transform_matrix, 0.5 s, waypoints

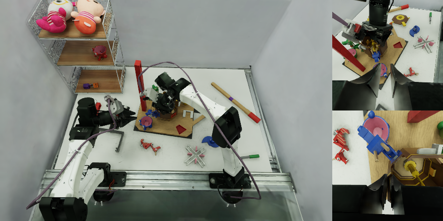R 318 31 131, 6 45 -89, 99 -14 0, 4. L 227 160 249, 38 -91 -16, -92 -38 -7, 20. Camera -160 31 953, 51 -2 -86, 1 -100 3
right matrix: 0.124 0.990 0.060 0.318 0.884 -0.138 0.447 0.031 0.451 -0.002 -0.892 0.131; gripper: 0.004
left matrix: -0.001 -0.924 0.384 0.227 -0.171 -0.378 -0.910 0.160 0.985 -0.067 -0.158 0.249; gripper: 0.020

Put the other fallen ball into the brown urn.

right matrix: 0.114 0.990 0.078 0.321 0.875 -0.137 0.464 0.034 0.470 0.016 -0.882 0.127; gripper: 0.000
left matrix: 0.002 -0.926 0.378 0.227 -0.176 -0.372 -0.911 0.160 0.984 -0.064 -0.164 0.249
